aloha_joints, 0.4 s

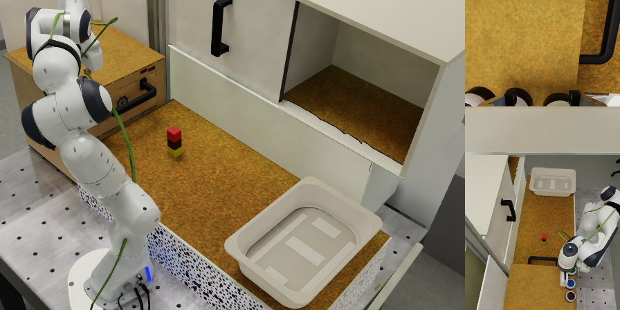R joints -7 -24 61 -111 25 105 96, 478 -218 276, 10 -2 -99, -99 0 -10, 64. Camera -886 638 1258, 47 -59 -65, -74 -67 6
[-0.115, -0.428, 1.059, -1.944, 0.439, 1.825, 1.670, 0.80]

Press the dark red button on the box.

[-0.392, -0.226, 1.485, -1.691, 0.277, 1.780, 1.900, 0.81]
